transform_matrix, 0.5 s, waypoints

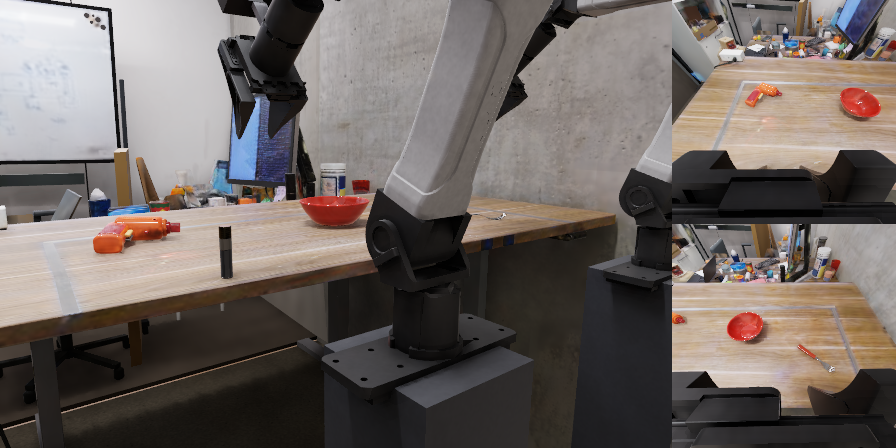R 339 -243 237, 78 1 -63, 1 -100 -1, 74. L 332 257 210, 79 2 -62, 3 -100 1, 48. Camera -309 571 202, 80 -57 -18, -58 -82 0
right matrix: 0.628 0.008 0.778 0.339 -0.002 -1.000 0.012 -0.243 0.778 -0.009 -0.628 0.237; gripper: 0.074
left matrix: 0.616 0.032 0.787 0.332 0.029 -0.999 0.018 0.257 0.787 0.012 -0.617 0.210; gripper: 0.048

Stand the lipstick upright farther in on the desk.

left matrix: 0.607 0.143 0.782 0.289 0.086 -0.990 0.114 0.285 0.790 -0.002 -0.613 0.129; gripper: 0.046
